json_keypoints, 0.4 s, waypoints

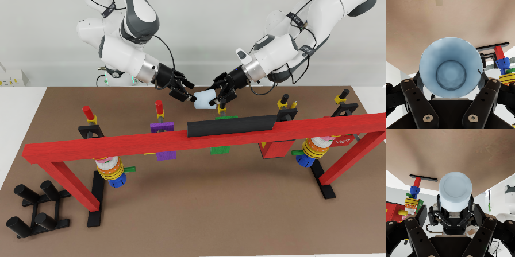R 428 -8 240, 6 82 -57, -98 -6 -18, 81. L 420 50 206, 17 -79 -59, 98 7 18, 74. Camera 1047 -42 876, -58 3 -81, 3 100 2
{"right": {"points": [421.0, -106.1, 307.8, 477.3, -4.7, 248.8, 378.3, -10.5, 230.6]}, "left": {"points": [400.4, 145.4, 276.2, 466.5, 53.4, 214.6, 374.0, 46.8, 197.4]}}

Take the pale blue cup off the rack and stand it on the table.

{"right": {"points": [418.1, -127.7, 304.4, 473.9, -28.4, 241.3, 374.5, -35.7, 223.1]}, "left": {"points": [404.1, 165.6, 282.1, 452.9, 80.7, 207.7, 400.7, 79.1, 194.8]}}
